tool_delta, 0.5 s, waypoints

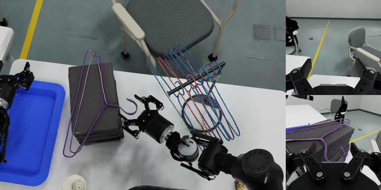R -51 1030 346, -73 25 63, 64 -5 76, 79. L -426 978 480, 7 29 95, 100 0 -7, 87. Camera 1250, 0 94 35, 100 0 0

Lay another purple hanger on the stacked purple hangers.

R563502497513473471501 L500500500500500500500
